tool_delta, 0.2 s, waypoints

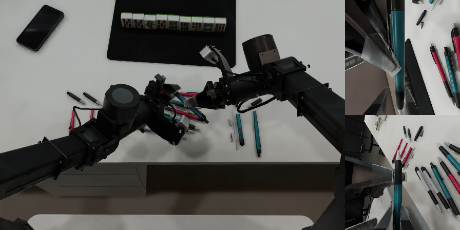R 47 711 316, -88 48 -7, 42 82 38, 11. L 4 709 343, 65 42 63, -30 91 -29, 21. Camera 850, 0 93 37, 100 0 0

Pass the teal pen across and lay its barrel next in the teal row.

R498505496501504479489 L503498500502519512513
